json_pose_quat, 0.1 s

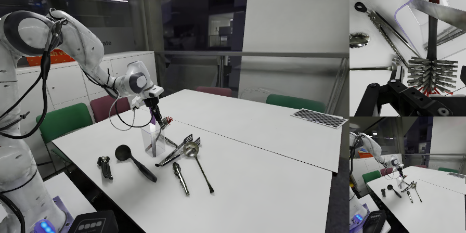R 622 14 200, 23 -18 -96, 63 78 0, 84. Camera 30 -659 637, 66 63 -42, 67 -74 -6
{"arm": {"position": [0.622, 0.014, 0.200], "rotation": [0.138, 0.330, 0.933, -0.047], "gripper": 0.084}}

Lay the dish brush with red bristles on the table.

{"arm": {"position": [0.637, 0.008, 0.181], "rotation": [0.146, 0.332, 0.931, -0.051]}}
